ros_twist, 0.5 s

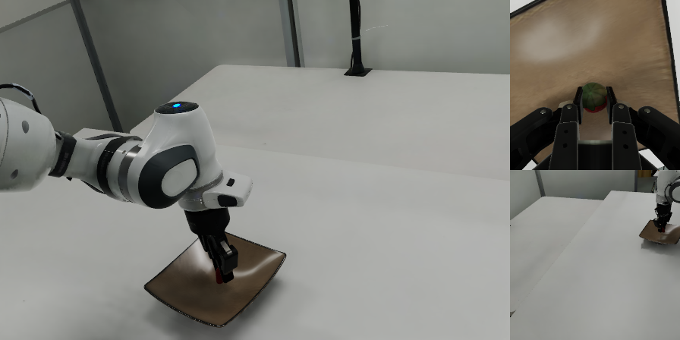R 531 -36 66, -2 -3 -100, -40 -92 4, 28. Camera 47 -607 739, 63 57 -53, 58 -80 -17

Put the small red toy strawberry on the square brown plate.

twist: {linear: {x: -0.010, y: 0.010, z: -0.035}, angular: {x: 0.00, y: 0.01, z: 0.00}}
gripper: {position: 0.000}
